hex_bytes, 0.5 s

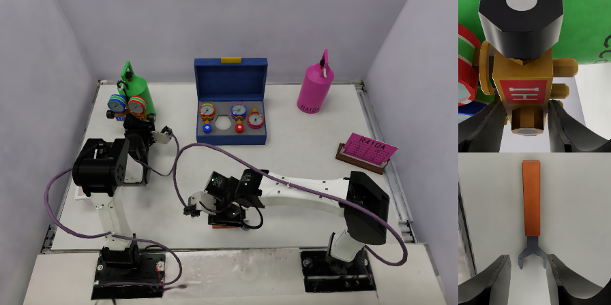R 7 854 289, -33 94 0, -3 -1 100, 27. L -345 839 649, -12 8 99, 0 100 -8, 30. Camera 939, 0 85 52, 100 0 0

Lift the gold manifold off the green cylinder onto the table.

800800800800800800B4B7A283166673B803827FFF
